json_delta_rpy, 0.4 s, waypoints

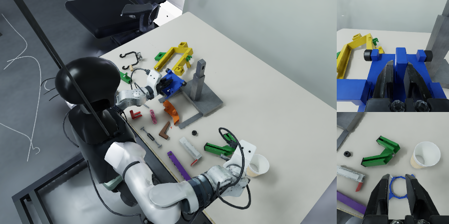R 267 -333 171, 62 20 -76, 31 -95 1, 20. L 356 89 129, 99 3 -14, 3 -100 3, 12. Camera -35 -357 824, 34 40 -85, 76 -65 0

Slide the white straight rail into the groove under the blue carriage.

{"right": {"position": {"x": 0.0, "y": 0.1, "z": 0.1}}, "left": {"position": {"x": -30.5, "y": -76.8, "z": 26.4}, "rotation": {"roll": 1.0, "pitch": -1.9, "yaw": -8.1}, "grip": 0.00}}
